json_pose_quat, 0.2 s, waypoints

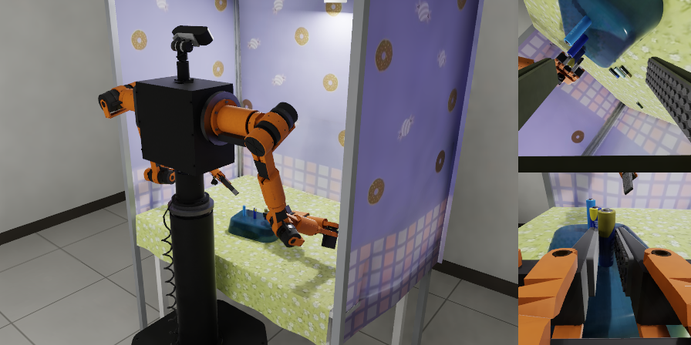R 400 -33 96, 1 99 -16, 100 0 1, 13. L 424 182 136, 0 -87 -50, 72 34 -60, 71. Camera -993 -1146 938, 72 60 -34, 64 -77 0
{"right": {"position": [0.400, -0.033, 0.096], "rotation": [0.454, -0.537, -0.540, -0.462], "gripper": 0.013}, "left": {"position": [0.424, 0.182, 0.136], "rotation": [0.196, 0.342, 0.796, -0.460], "gripper": 0.071}}

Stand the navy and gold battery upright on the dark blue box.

{"right": {"position": [0.399, -0.034, 0.089], "rotation": [0.451, -0.540, -0.540, -0.462], "gripper": 0.011}, "left": {"position": [0.426, 0.183, 0.137], "rotation": [0.198, 0.339, 0.796, -0.460], "gripper": 0.073}}
